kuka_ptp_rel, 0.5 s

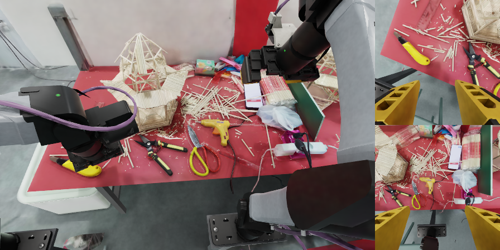R joints -13 77 97 -84 -5 -11, 269 -357 305, 45 -1 -89, -2 -100 1, 93. L joints -64 94 76 -72 -23 -88, 184 75 139, 36 17 -92, 41 -91 -1, 59. Camera -83 -118 589, 61 -8 -79, -9 -100 4

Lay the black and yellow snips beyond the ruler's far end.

L: PTP_REL {A1 -3.47, A2 16.28, A3 13.17, A4 -1.00, A5 0.94, A6 -10.04}
L: GRIP(50.0)
